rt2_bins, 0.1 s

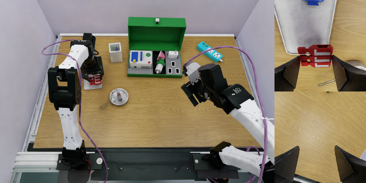R 250 -205 208, 65 17 -74, 54 -79 30, 69. L 418 274 54, 17 1 -99, 21 -98 3, 61. Camera -172 50 947, 49 0 -87, 0 -100 0

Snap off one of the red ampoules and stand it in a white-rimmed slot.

0 124 143 127 111 116 146 64 117 114 138 121 129 140 193
